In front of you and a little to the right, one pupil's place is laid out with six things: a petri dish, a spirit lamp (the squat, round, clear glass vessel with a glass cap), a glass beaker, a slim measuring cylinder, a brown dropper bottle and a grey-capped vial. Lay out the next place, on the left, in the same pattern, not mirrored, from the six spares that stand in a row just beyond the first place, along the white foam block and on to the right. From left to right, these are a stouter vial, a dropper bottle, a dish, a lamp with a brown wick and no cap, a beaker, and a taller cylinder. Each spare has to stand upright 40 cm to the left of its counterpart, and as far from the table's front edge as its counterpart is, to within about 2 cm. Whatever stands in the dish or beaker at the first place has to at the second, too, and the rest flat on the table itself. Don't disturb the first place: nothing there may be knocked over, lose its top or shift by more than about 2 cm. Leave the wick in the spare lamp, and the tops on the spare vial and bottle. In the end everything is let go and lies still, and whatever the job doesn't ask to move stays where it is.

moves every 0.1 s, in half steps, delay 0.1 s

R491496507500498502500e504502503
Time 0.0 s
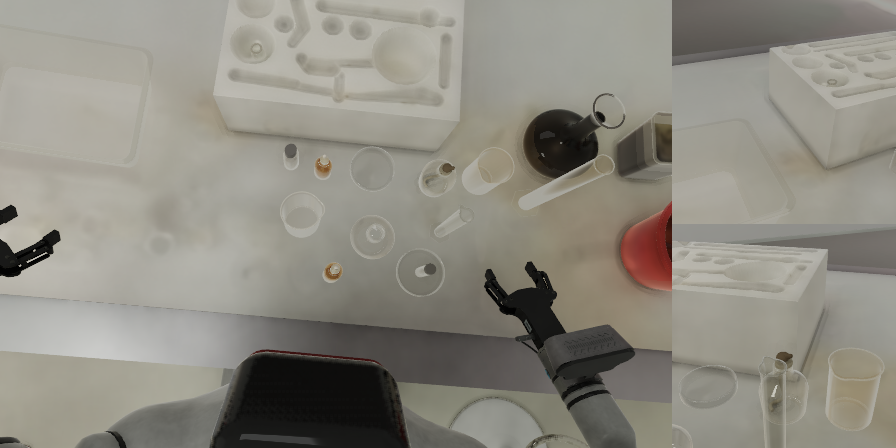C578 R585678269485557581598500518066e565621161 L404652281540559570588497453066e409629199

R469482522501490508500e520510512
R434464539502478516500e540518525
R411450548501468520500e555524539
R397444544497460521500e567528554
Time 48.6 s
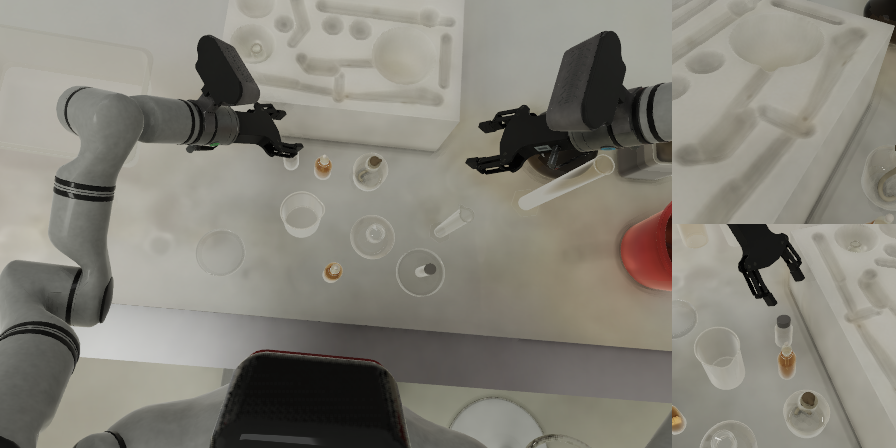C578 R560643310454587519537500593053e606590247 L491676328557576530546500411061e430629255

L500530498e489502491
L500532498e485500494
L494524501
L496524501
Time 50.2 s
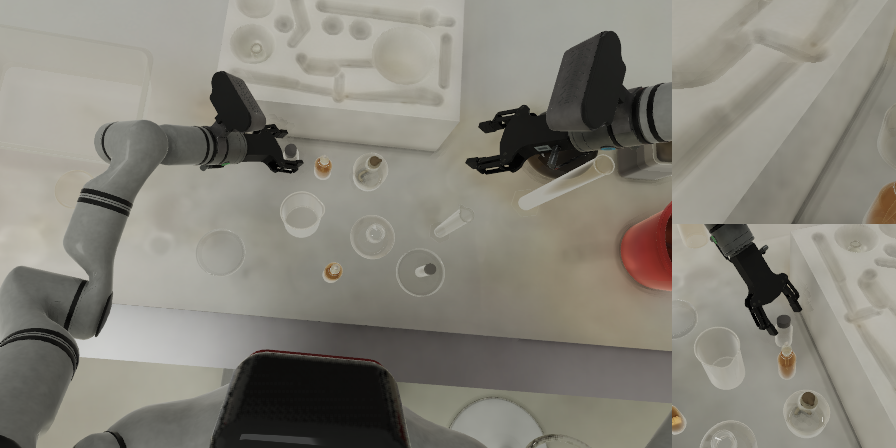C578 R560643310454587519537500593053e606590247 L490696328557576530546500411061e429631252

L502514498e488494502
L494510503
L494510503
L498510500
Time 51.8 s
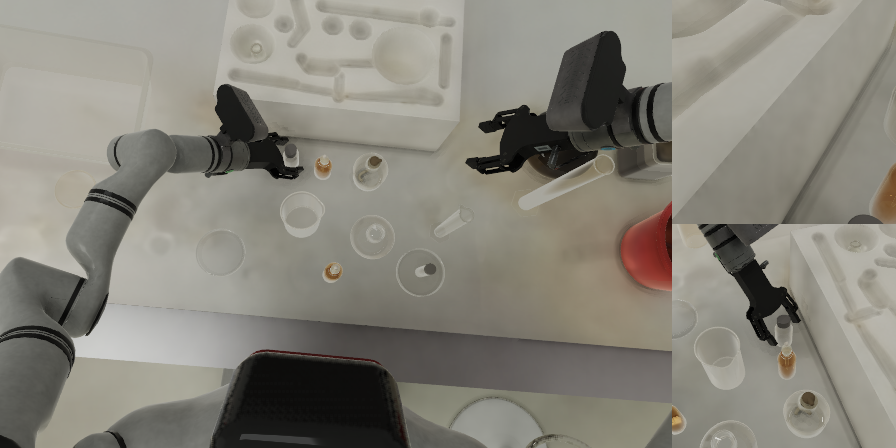C578 R560643310454587519537500593053e606590247 L490704327557577530546500411061e428630253

hold
hold
L500500500500498500460
L500500500500498500460
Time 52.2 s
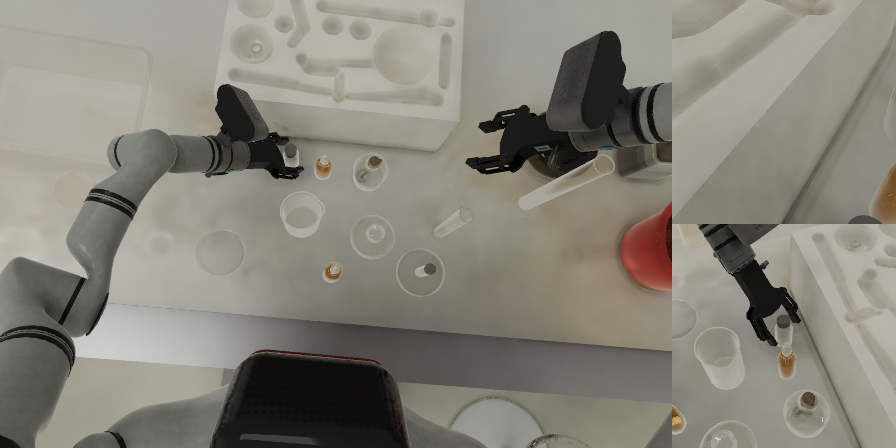C578 R560643310454587519537500593053e606590247 L491704328557577530546500411056e428630253

L500500500500500500469
L500500500500500500488
L498500500500500500488
L498500500500500500488
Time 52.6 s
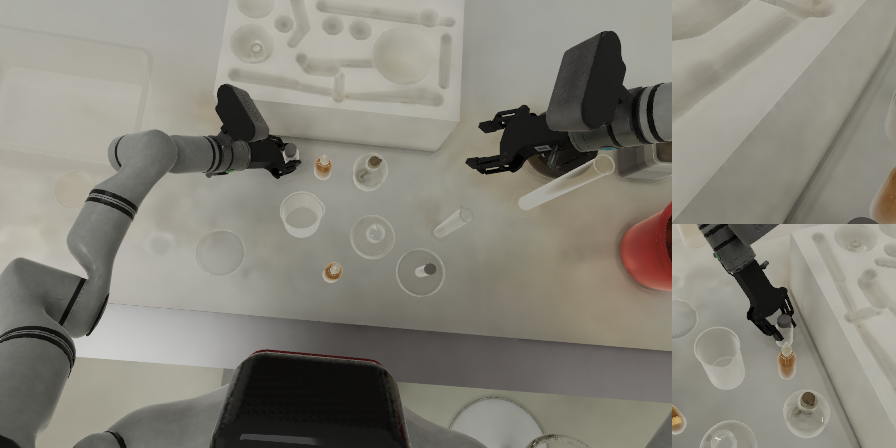C578 R560643310454587519537500593053e606590247 L491704328557576530546500411032e428630253

L498488500
L498478500
L498474502
L498480500
L498488500
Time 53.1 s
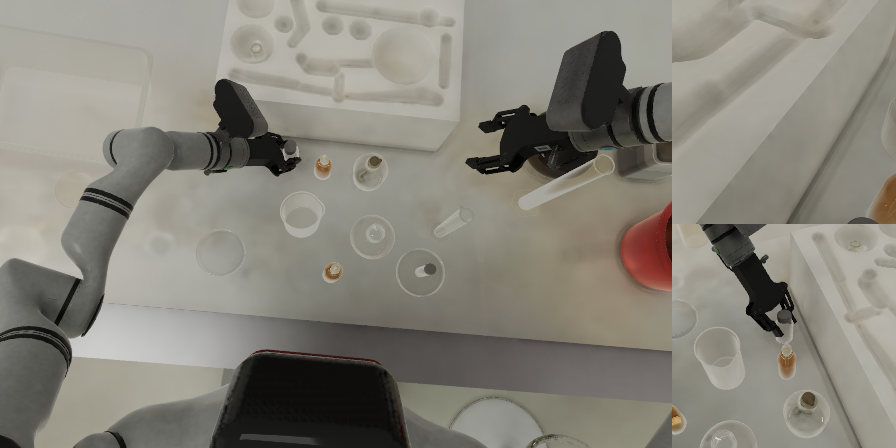C578 R560643310454587519537500593053e606590247 L491700328557576530547499412032e427630253

L498496500
hold
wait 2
L487498492500504502490e489500495
L456496469500512502490e463498483
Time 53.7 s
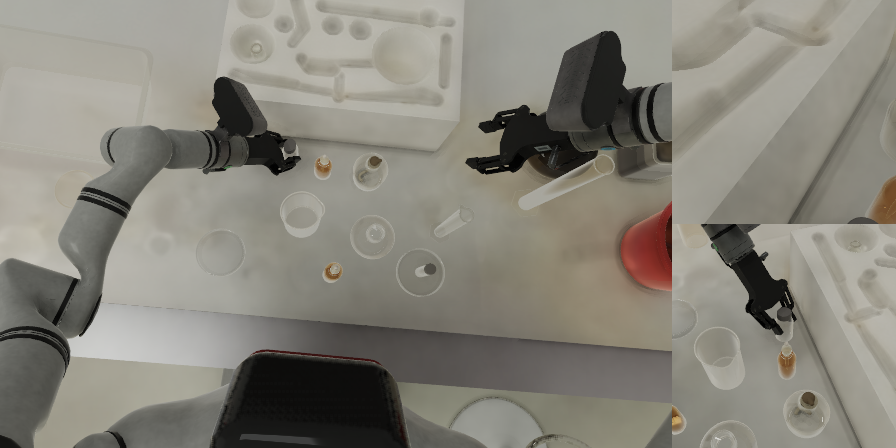C578 R560643310454587519537500593053e606590247 L490699327557576530546500411032e425629252

L417492436500520502490e431494463
L386488400501528504490e406488442
L379480362501538504490e397478425
L386474339498544502490e403470418
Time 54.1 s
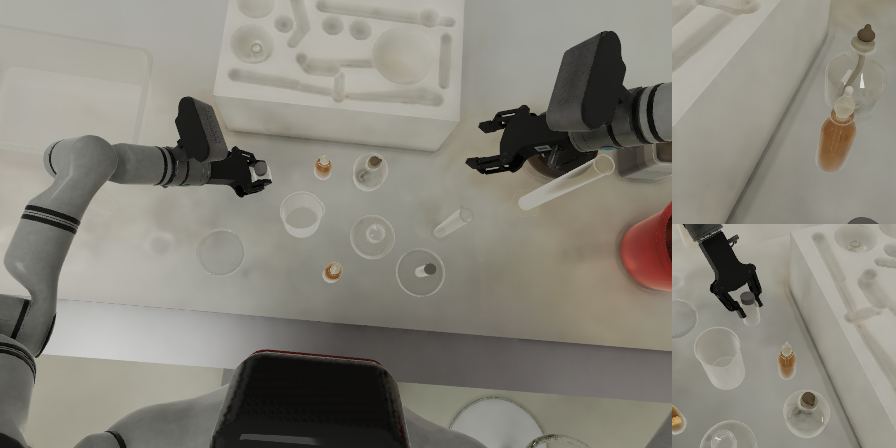C578 R560643310454587519537500593053e606590247 L475696311561577520528502404032e413627244

L406470333496542501490e417464420
L433472353494536499490e437464432
L459480402496522499490e462474456
L481490462498508498490e483488480
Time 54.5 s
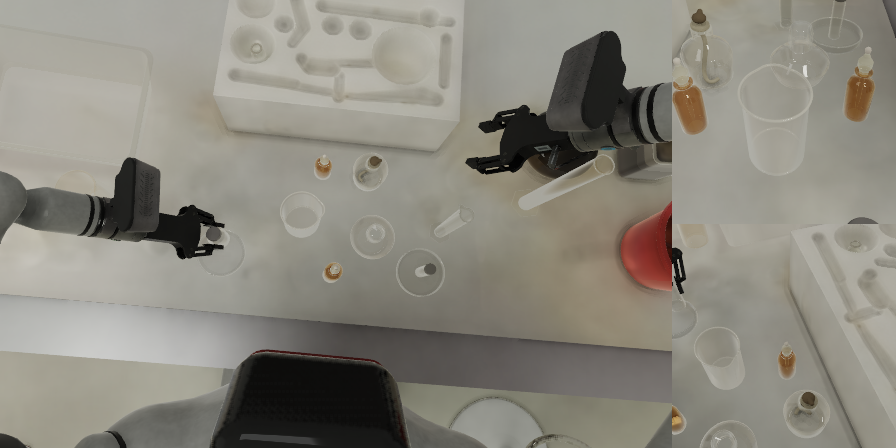C578 R560643310454587519537500593053e606590247 L459690281564577500500501400032e398622230

L495498491
hold
hold
hold
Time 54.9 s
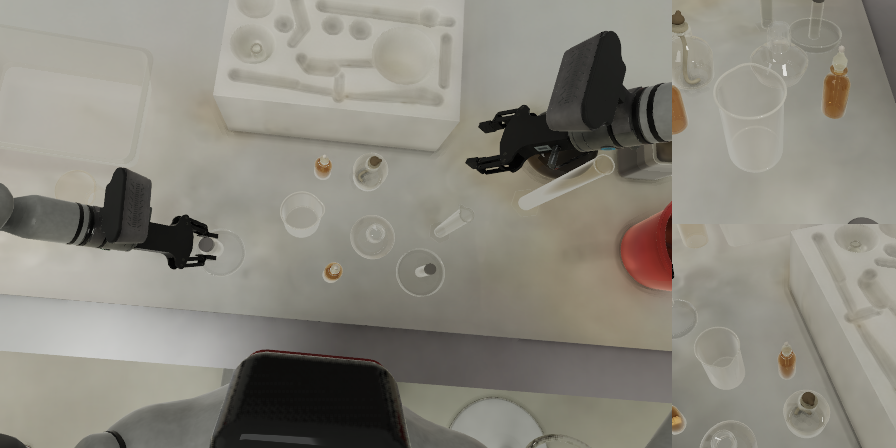C578 R560643310454587519537500593053e606590247 L457690278564577498498500400032e396621228

L504514501e502502504
L504550503e509508509
L502580504e516514512
L500570500e515514510
L504530501e509508505
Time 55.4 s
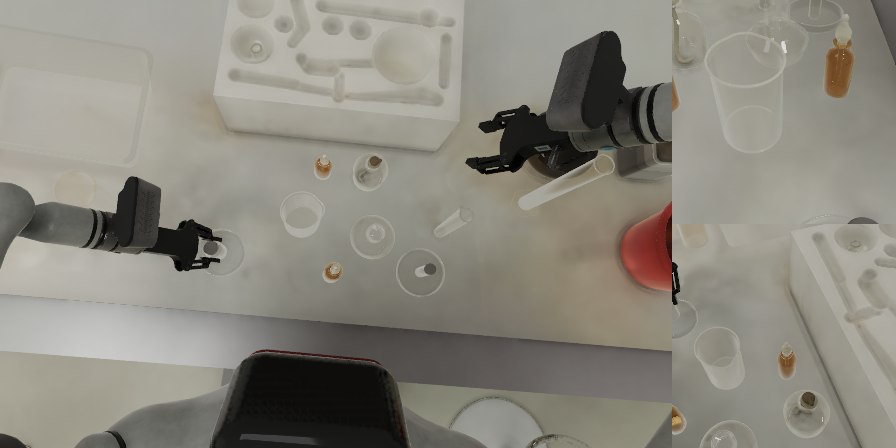C578 R560643310454587519537500593053e606590247 L457701278564577498497500400032e398622230

L504504503
L504500503
hold
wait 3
L500500500500500500531
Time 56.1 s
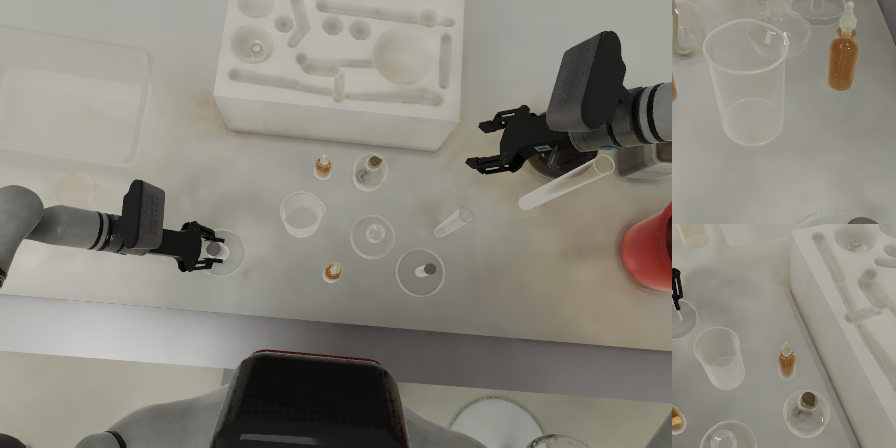C578 R560643310454587519537500593053e606590247 L457703278564576498498500400032e399623230

L500498500500500500531
L500498500500500500524
L500498500500500500506
L500488500
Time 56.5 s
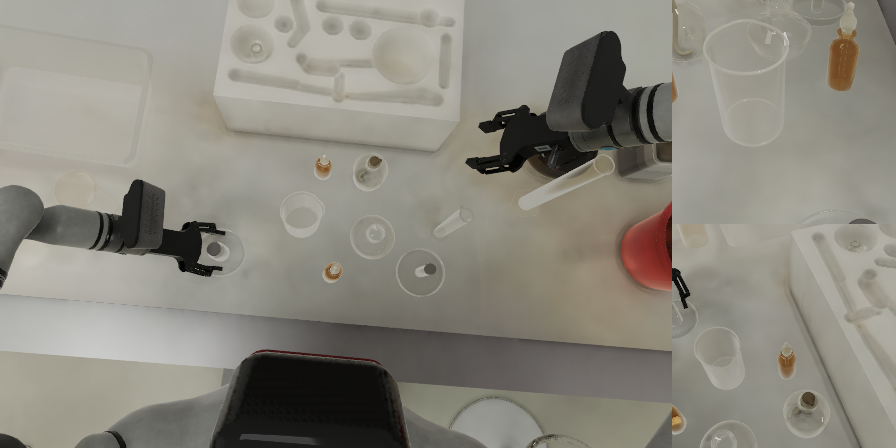C578 R560643310454587519537500593053e606590247 L458703278564576498498500400061e399623230

L500478500
L498472498
L496472499
L496470499
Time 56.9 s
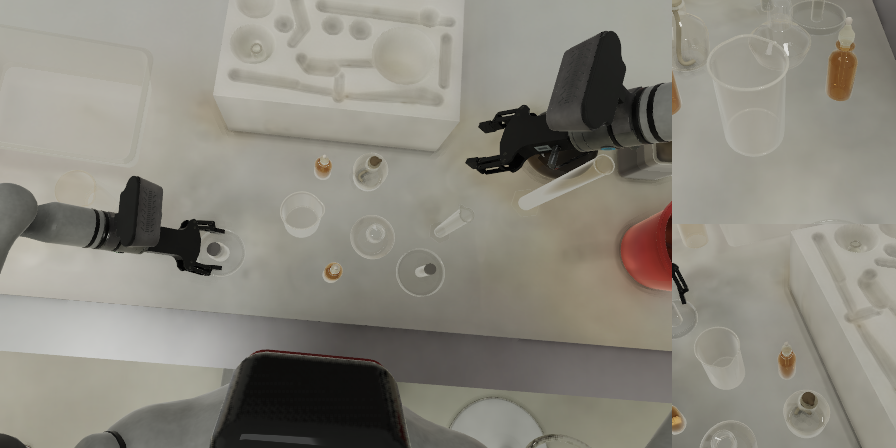C578 R560643310454587519537500593053e606590247 L458699278565576498498500400061e397621230

L496470499
L498472498
L498476498
L498474498
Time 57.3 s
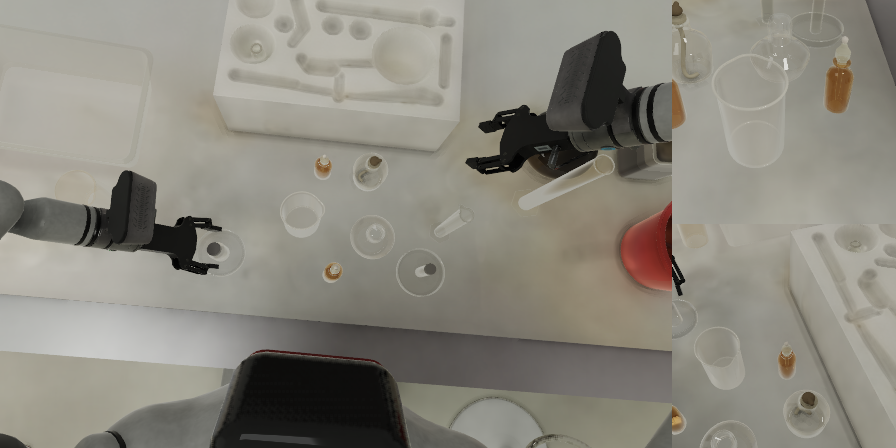C578 R560643310454587519537500593053e606590247 L458693278565576498498500400061e395619229

L496472499
L496470499
L498472498
L498472498
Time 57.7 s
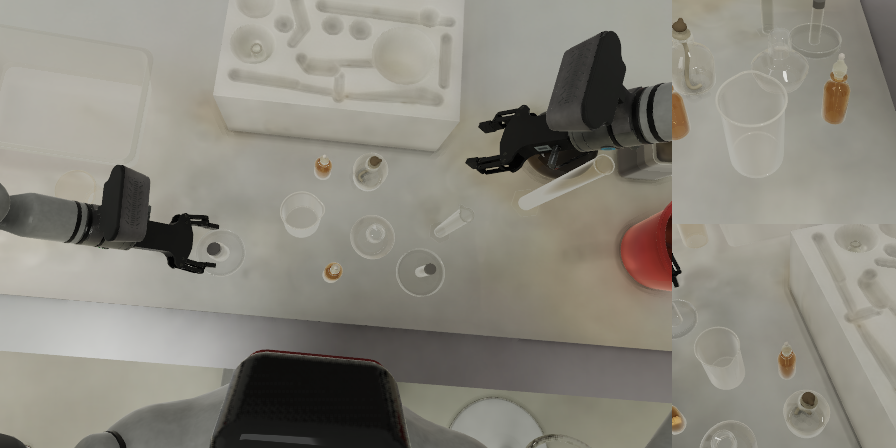C578 R560643310454587519537500593053e606590247 L458687278565576499498500400061e393617229

L498474498
L498486498
L498496498
hold
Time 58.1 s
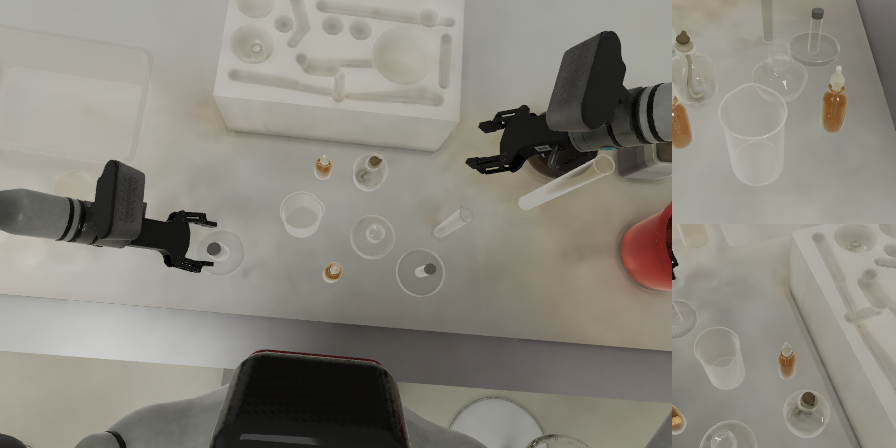C578 R560643310454587519537500593053e606590247 L458683278565576499498500400061e392615229

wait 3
L501502510500498502500e503502506
L511504535502496504500e515512524
L527506569505494507500e533522550
L545506595503490510500e550528574
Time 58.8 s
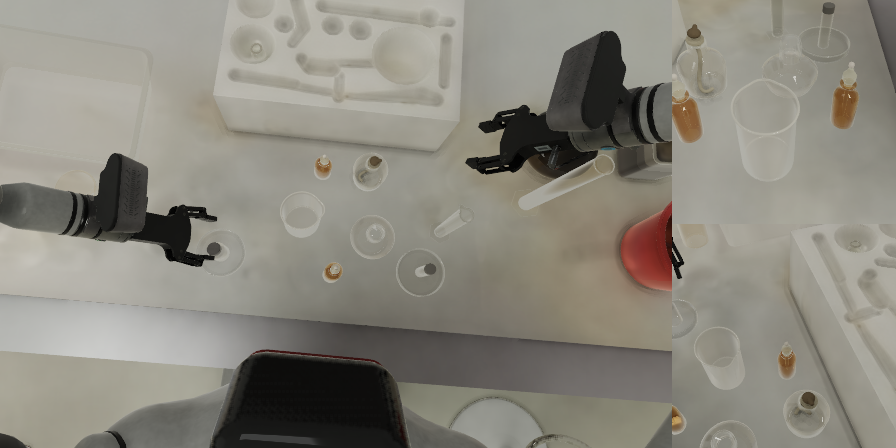C578 R560643310454587519537500593053e606590247 L458684283562578501500500400061e394616232

L565502611503488510500e568530588
L583496614503488510500e587526596
L600490606501488508500e599518594
L612488590499488508500e608510587
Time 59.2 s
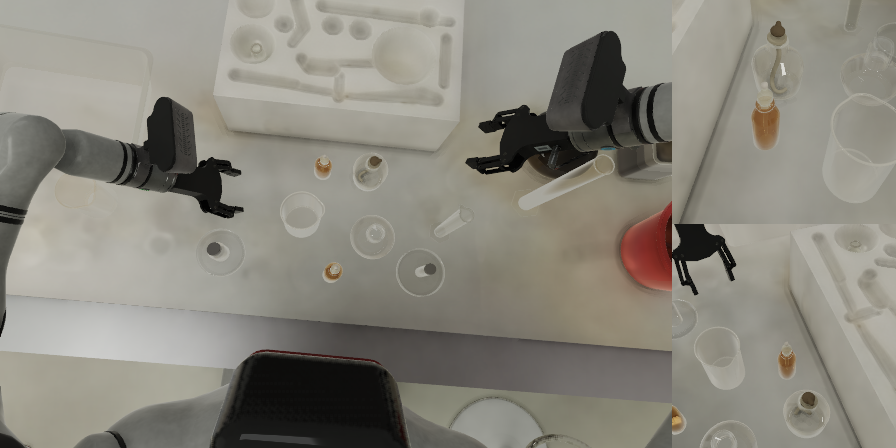C578 R560643310454587519537500593053e606590247 L470684305555583508512502401061e408621249

L616486568497488510500e612502574
L613486546497490510500e608496559
L598488528497492508500e594492542
L576494512497496506500e574490529
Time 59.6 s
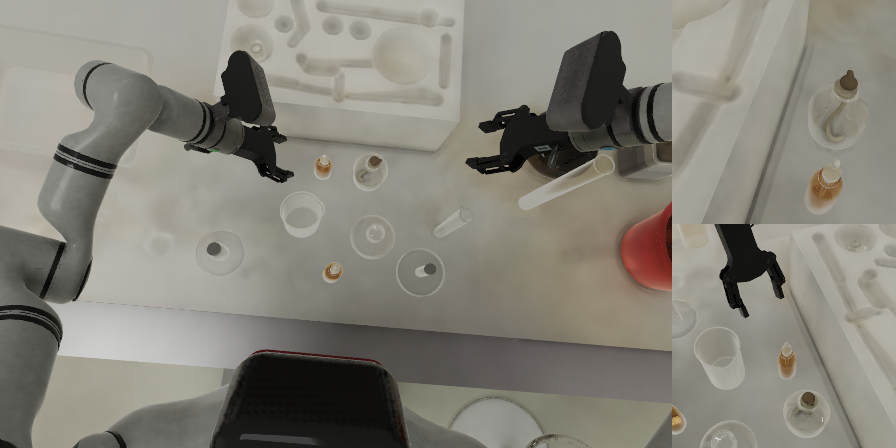C578 R560643310454587519537500593053e606590247 L491682319548587512522501403061e428621262

L547496504497498504500e546492516
L520500499e521496507
L506502499
hold
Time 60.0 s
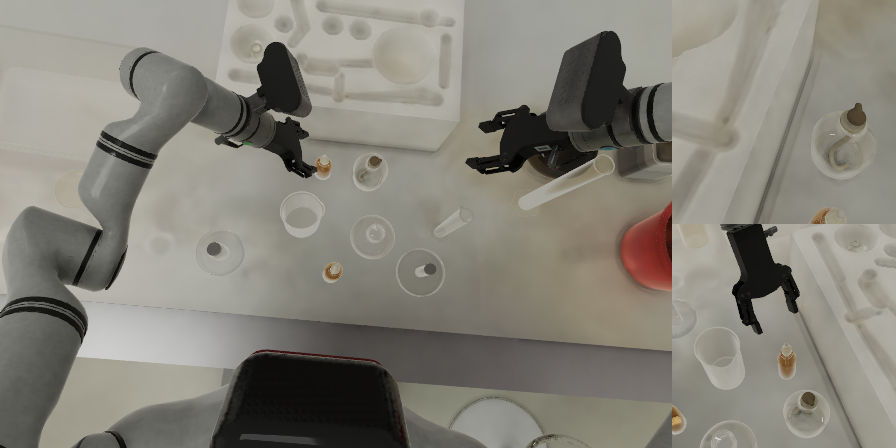C578 R560643310454587519537500593053e606590247 L499681320546588511524500403061e437620266

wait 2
L508508501e506500499
L523530505e516502500
L536554510e526502501
L539568507e532502500
